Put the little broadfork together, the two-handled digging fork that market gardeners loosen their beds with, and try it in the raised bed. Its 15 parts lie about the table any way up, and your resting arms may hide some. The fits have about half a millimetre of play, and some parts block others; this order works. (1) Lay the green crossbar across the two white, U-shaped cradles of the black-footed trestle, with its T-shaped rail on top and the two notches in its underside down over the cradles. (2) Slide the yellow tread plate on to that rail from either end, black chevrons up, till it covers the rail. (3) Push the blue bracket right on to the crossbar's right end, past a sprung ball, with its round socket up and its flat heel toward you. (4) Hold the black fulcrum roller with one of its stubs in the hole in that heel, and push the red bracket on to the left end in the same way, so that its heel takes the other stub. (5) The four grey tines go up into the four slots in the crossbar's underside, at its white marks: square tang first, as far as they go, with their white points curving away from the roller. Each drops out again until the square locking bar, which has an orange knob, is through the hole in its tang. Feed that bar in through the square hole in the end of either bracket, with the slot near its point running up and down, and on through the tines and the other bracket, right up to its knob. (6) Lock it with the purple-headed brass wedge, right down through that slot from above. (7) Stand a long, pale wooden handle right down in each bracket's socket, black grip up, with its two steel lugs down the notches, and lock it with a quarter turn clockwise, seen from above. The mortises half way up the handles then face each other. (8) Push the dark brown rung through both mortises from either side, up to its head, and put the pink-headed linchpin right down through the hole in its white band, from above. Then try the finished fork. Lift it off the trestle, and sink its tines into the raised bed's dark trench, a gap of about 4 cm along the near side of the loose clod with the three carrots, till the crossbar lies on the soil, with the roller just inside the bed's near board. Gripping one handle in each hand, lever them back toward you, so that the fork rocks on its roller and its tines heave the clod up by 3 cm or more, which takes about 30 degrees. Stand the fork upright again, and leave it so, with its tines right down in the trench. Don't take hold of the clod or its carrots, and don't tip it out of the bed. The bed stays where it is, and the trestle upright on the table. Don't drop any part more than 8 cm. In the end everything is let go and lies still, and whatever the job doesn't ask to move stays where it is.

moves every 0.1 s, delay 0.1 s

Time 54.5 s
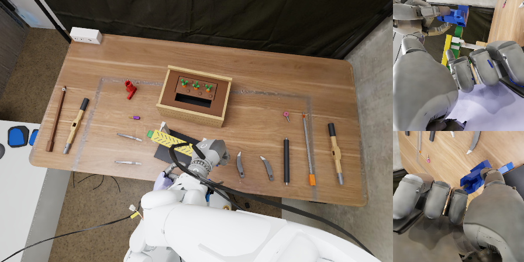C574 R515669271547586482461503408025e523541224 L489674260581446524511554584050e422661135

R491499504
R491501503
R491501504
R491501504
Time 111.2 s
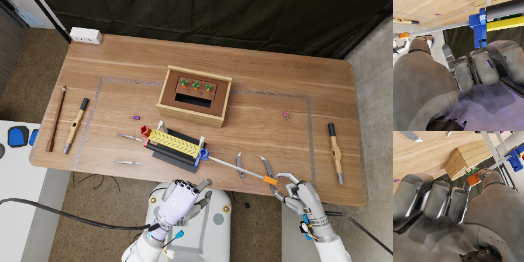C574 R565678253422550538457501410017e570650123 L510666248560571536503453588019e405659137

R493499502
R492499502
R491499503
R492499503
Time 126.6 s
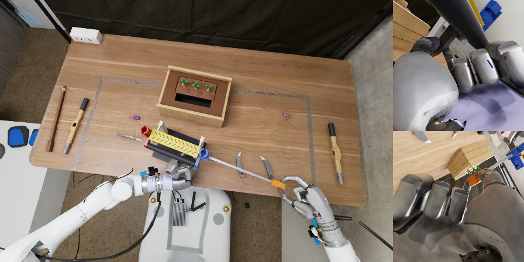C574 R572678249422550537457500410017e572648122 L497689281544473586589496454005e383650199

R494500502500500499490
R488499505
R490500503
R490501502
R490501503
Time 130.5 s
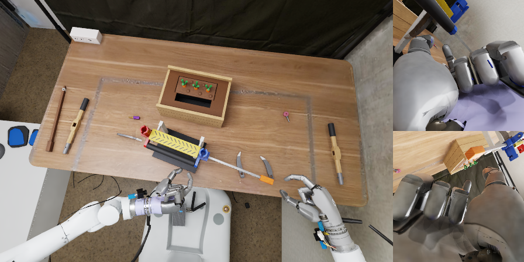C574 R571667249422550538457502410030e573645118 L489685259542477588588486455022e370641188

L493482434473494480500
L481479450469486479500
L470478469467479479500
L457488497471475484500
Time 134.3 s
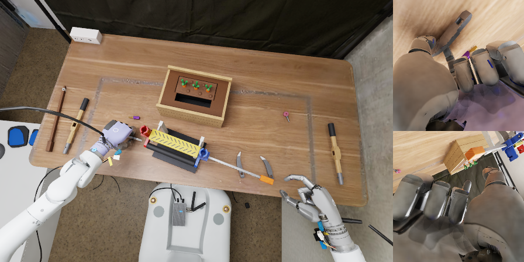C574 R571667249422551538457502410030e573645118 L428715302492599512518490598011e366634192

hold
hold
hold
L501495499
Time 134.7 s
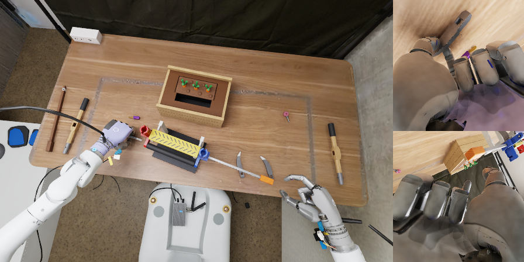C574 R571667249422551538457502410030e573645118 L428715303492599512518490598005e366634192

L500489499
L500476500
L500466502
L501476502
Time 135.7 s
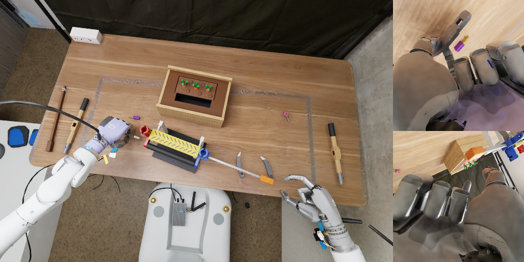C574 R571668249422551537457501410031e573645118 L427705303491599514518488598005e363627191

R498520502 L472462513524508512497
R499506502 L476460505529512516497
L494478481527518517497e490479477
L510497461523522518497e493489475
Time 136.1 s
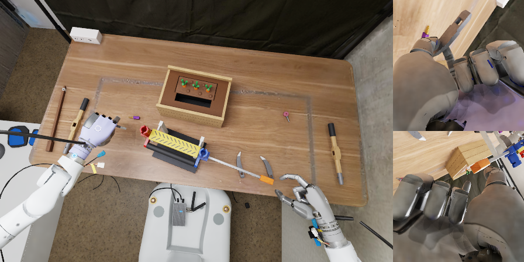C574 R570674249422550536457498410034e572647120 L419688308480583551535457583005e358618187

L521514444520524517497
L524518439519525516497
L524517441519526517497
L520513448520526518497e500509479
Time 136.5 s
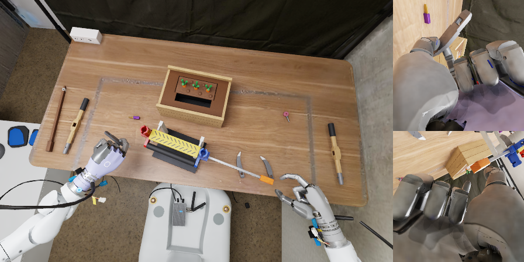C574 R570674250422550536457498410034e572647120 L428689288487556582571448547005e356616179

L520506456521526517497e502512480
L518502463521525516497
L529501467523526515497
L541504468523527513497
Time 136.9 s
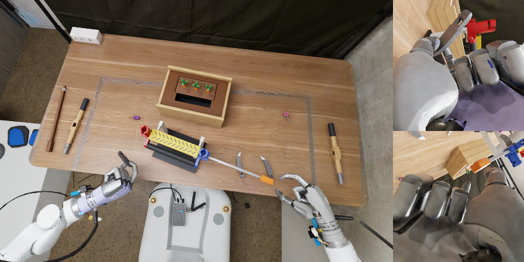C574 R570674250422550536457498410034e572647120 L438691270512527596592461499005e357620174

L552510477521524510497e518544494
L557512488520520509497e523548500
L559510501518513507497
L559507508515508505497
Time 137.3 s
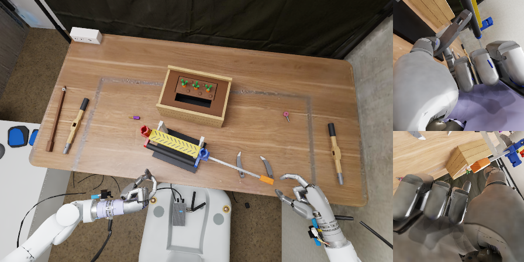C574 R570674250422550536457498410034e572647120 L459697259542503591590482460005e364635172

L550502510511504502497
L540499509509502501497
L521499507505500500497
L507499503e502501506
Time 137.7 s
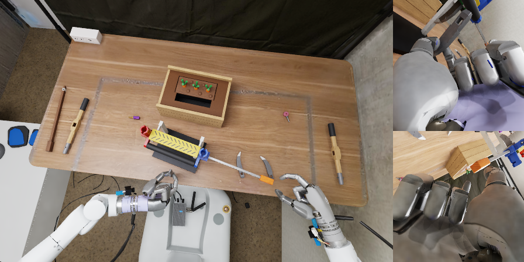C574 R570674250422550536457498410034e572647120 L477698262547491588588492453005e372646175

Le498497505
hold
hold
hold
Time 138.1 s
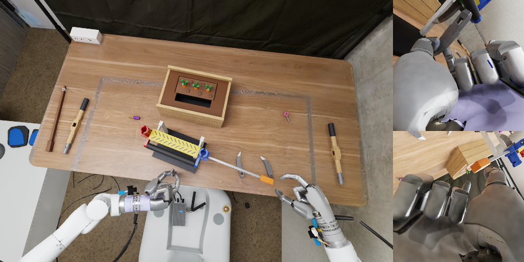C574 R570674250422550536457498410034e572647120 L478698262547491588588493453005e373647177

hold
R495504502
R490507504
R490506504
R491504504
R493503504
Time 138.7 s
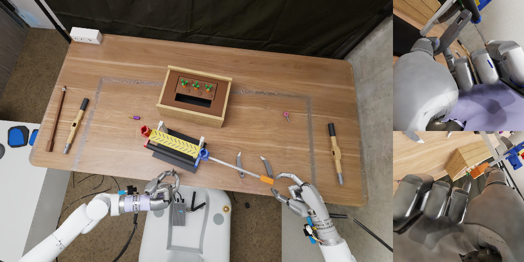C574 R567676251422550536457498410034e571648121 L478698263547491588588492453005e373646177

R493503503
R493502503
R493502503
R494502502499500500492
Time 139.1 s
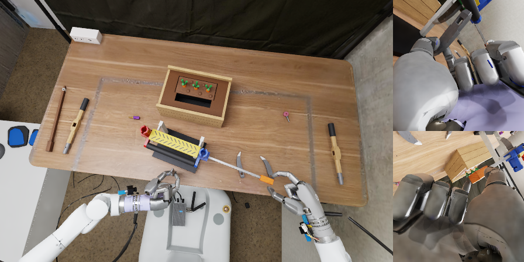C574 R564678252422550536457498410034e570649121 L478698263547491588588492453005e373646177

R496502502499500500492
R497501501500500500469
R499501500500500500473
R499500500500500500485
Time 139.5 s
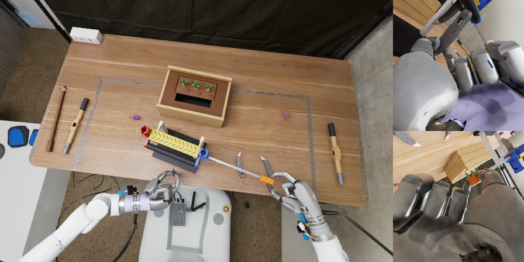C574 R563678253422551536457498410017e570649121 L478698263547491588588492453005e373647177

R499500500500500500485
R499500500500500500485
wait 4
L504500510
L508500521
L510498527500500501497
L510497528e508504522
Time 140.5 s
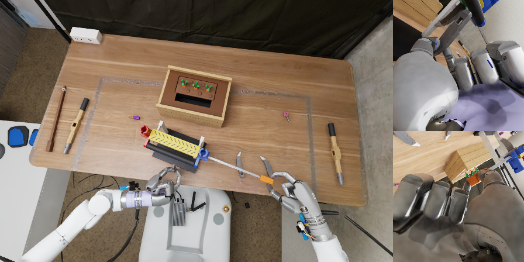C574 R563678253422551536457498410017e569650121 L480698267547491588588493453005e375648180

L510497527e508503523
L510498527
L511499526
L511498527500499501497
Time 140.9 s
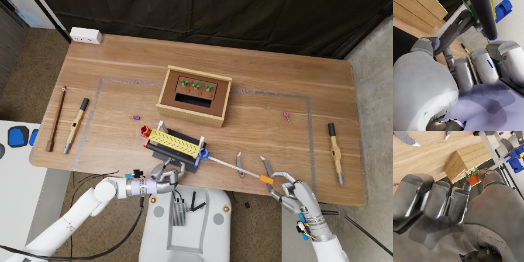C574 R563678253422551536457498410017e569650121 L483698278547492588588493453005e379650188

L507498516e505500515
L503498505e500497508
hold
hold
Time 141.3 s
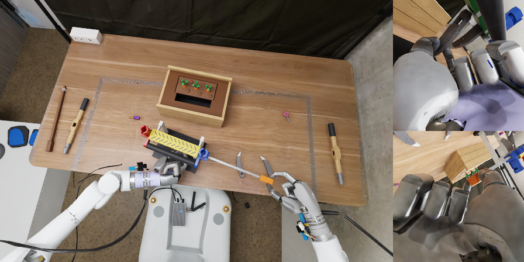C574 R563678253422551536457498410017e569650121 L485697283546492589588494454005e381651192

hold
hold
L500499501502500499497
L500498502504500499497
L502497503507500498497
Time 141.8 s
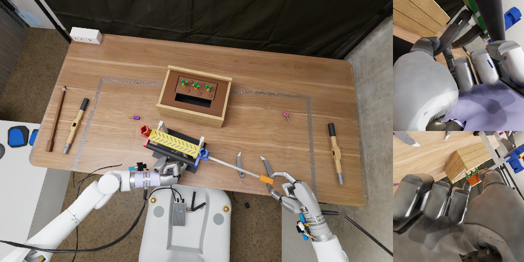C574 R563678253422551536457498410017e569650121 L485697284546490588588494453005e381651192

L503495504509500497497
L502495504507500497497e506501509
L502494504506500497497e503498510
L502492503505501498497
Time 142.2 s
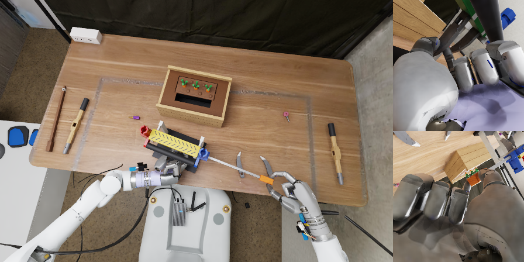C574 R563678253422551536457498410017e569650121 L486695285545479587588496453005e384652194

L502489503505500498497
L502486502504500498497
L501484501
L500488501e491491504
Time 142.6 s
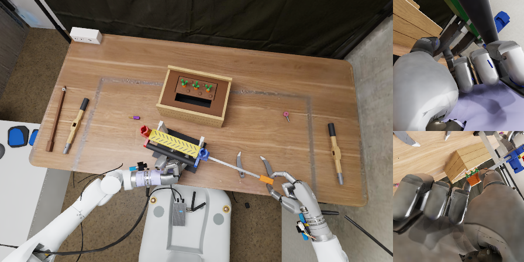C574 R563678253422551536457498410017e569650121 L486692286545474585588496453005e384652195

L500490500e490490505
L500493500
L501495500
hold
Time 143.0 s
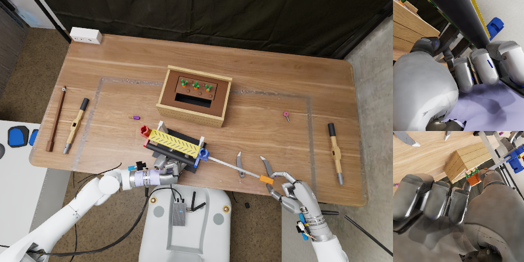C574 R563678253422551536457498410017e569650121 L486689286545474585588496453005e382649197

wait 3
R495500502
R490499504
R486499505
R486499505
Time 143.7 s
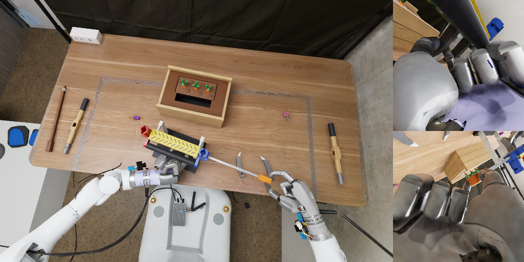C574 R561678254422551536457498410017e569650121 L486689286545474585588496453005e381649197

R486499505
R488499504501500499490
R490499504
R494499502
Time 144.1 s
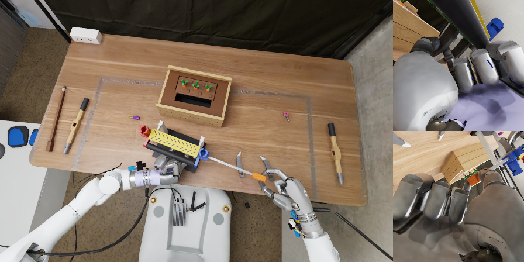C574 R556678255422551537456499410017e567651121 L486689286545474585588496453005e381649197

R494499502
R493499503
R492499503
R493499503
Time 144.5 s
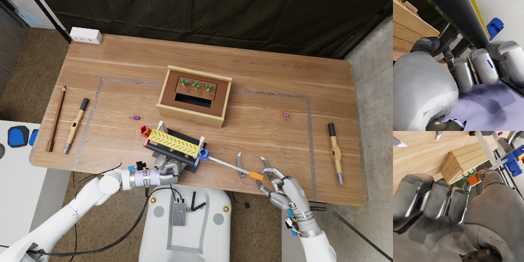C574 R554678256423551537456499410017e566651121 L486689286545474585588496453005e381649197

R495499502
R498499501
hold
hold
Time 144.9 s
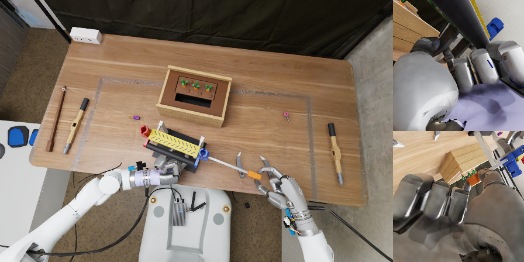C574 R553678257423551537456499410017e566651121 L486689286545474585588496453005e381649197

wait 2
R499499501500500500518 L500500500500500500517
R499499501500500500518 L500500500500500500517
R499499500500500500513 L500500500500500500511
L499503500
L499503500
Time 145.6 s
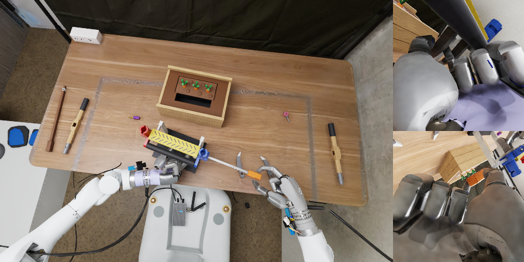C574 R552678257422551537457499410030e566651121 L486688286545473585588496453018e381649196

L499503500
L499502500
R509491497 L494501490
R516481493 L489499479
R520475492 L486499472
R520476492 L486499471
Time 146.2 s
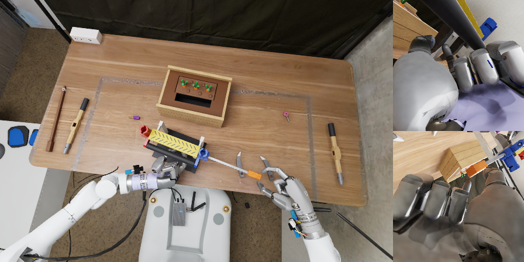C574 R556673255422551537457498410030e567650119 L483688281544473586588496453018e378647194

R524494505495506499500 L486497472500501501500
R528512518490512499500 L485495473500503501500
R533524530486519498500 L485483469503510503506e477471499
R538527539485523496500 L484473466506517506506
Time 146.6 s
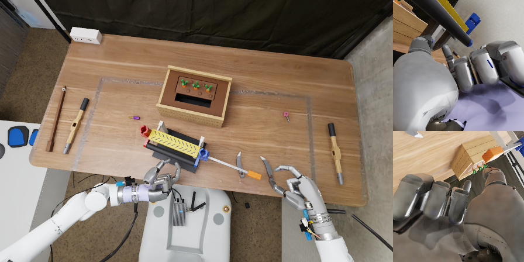C574 R567674259428556541445490417030e569648119 L478686270548473583586498449019e370641189

R533530540487527494500 L488455476515522509500
R528532540489530493500e481528533 L492442487523524510500
R505541518490530493500e464530524 L493435504528520510500
R487547499490530492500 L493437514529516510500
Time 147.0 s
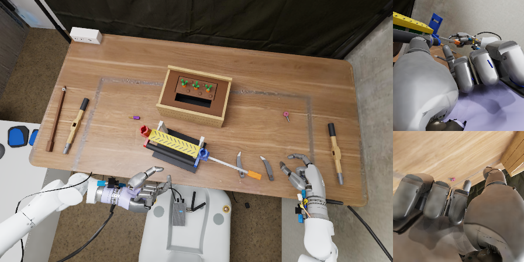C574 R584689272456572554414484451030e564655126 L473668261574465558566521428022e363627194

R475547474490523491500 L493448513525513512500e496478514
R472539461490516490500 L492457509522512514500e496478511
R484526458492511490500 L495474505513507508500
R491515463494508491500 L499487504505502502500
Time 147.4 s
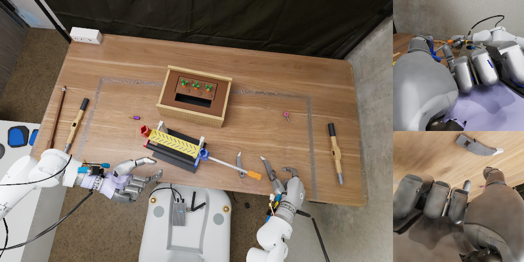C574 R581705261488584553401496484030e549661128 L470650264588464531546554430022e361618199

R497506479497504494500
R495504493
R498501500
hold
